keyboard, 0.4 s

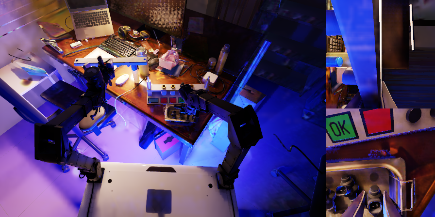R 134 798 508, 4 95 32, 98 2 -18, 27. L -255 553 649, 15 1 99, -1 -100 1, 17. Camera 839, -1 83 56, 100 1 0

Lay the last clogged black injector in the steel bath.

R> f10 k1 l1 x27 L> x17
